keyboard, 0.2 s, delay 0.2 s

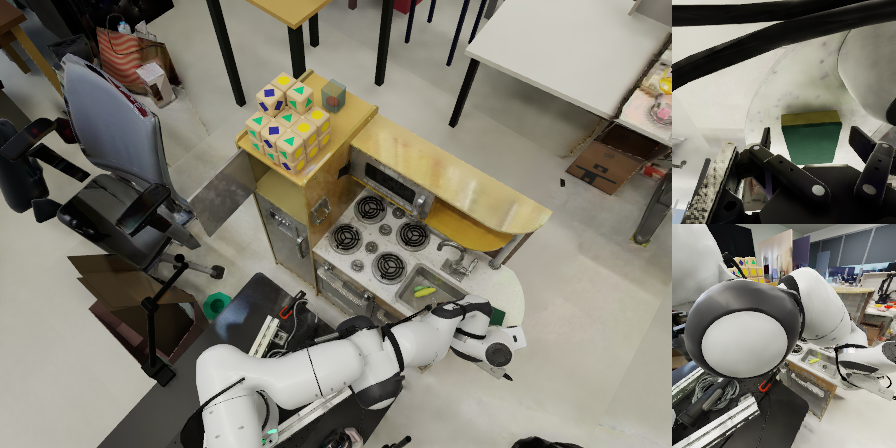R 539 1500 368, 28 87 41, -83 1 56, 84. Camera 1515, 0 89 46, 100 0 0

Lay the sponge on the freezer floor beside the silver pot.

> s1
